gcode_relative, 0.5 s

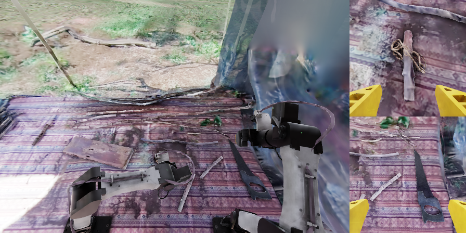R 274 -376 308, 49 1 -87, 1 -100 0, 94. L 239 1 91, 65 18 -74, 26 -97 -1, 60. Camera -50 -60 838, 64 1 -77, 1 -100 0

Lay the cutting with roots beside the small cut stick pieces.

T2 G91 G1 X6.9 Y0.1 Z-63.0 A0.8 B0.3 C1.8 S51.6
